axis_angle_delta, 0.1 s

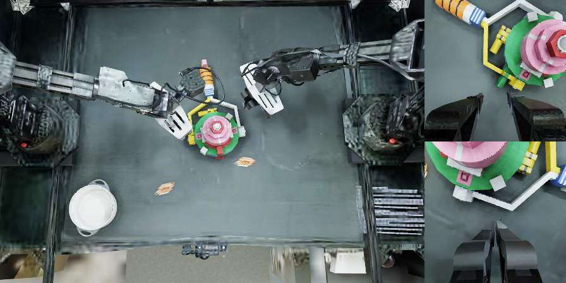R 64 -101 56, -11 19 -97, 88 48 -1, 0. L 13 89 102, 13 -22 -97, -78 -62 4, 29. Camera -264 -1 990, 24 0 -97, -1 -100 0

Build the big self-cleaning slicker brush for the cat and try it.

right position: 2.2 1.1 0.7; rotation: 0.01 0.01 1.00 7.5
left position: -0.7 -1.1 1.2; rotation: 0.15 0.05 0.99 10.7; gripper: 3.0
